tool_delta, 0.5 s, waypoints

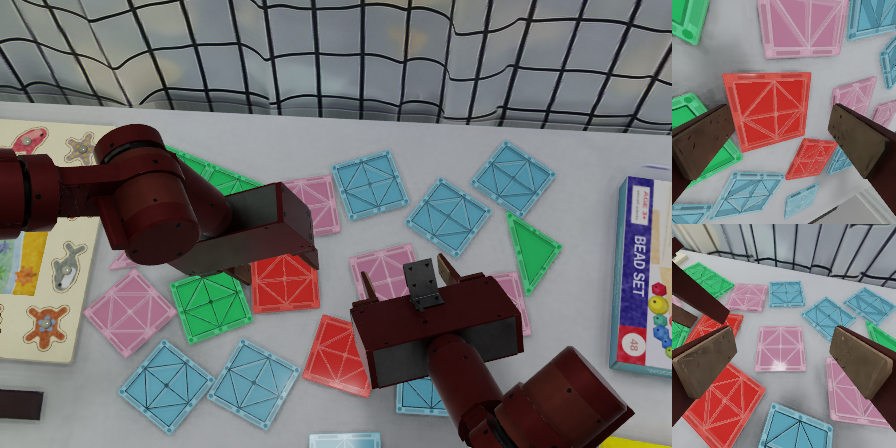R 72 829 313, -18 65 74, 97 0 24, 74. L -64 880 348, 37 93 3, 93 -37 8, 74. Camera 917, 0 91 41, 100 0 0

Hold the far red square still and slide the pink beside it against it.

R467496528500500500500 L500500500500500500501
